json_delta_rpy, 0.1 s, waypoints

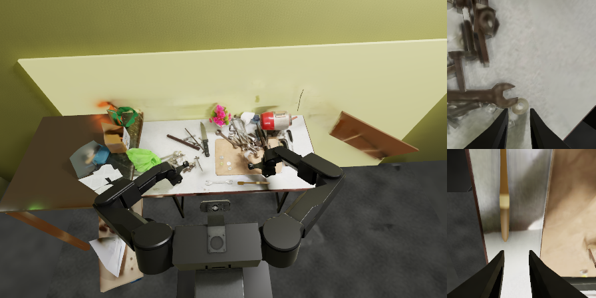R 445 -263 78, 0 0 -100, 100 -1 0, 25. L 458 226 27, 13 -18 -98, -81 -58 0, 22. Camera -195 -30 1263, 57 0 -82, -4 -100 -2

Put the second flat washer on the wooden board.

{"right": {"position": {"x": -0.8, "y": 0.8, "z": -0.1}, "rotation": {"roll": 0.2, "pitch": 0.2, "yaw": 0.3}}, "left": {"position": {"x": 0.2, "y": -5.4, "z": -6.6}, "rotation": {"roll": 0.0, "pitch": -0.2, "yaw": 0.2}, "grip": 0.13}}
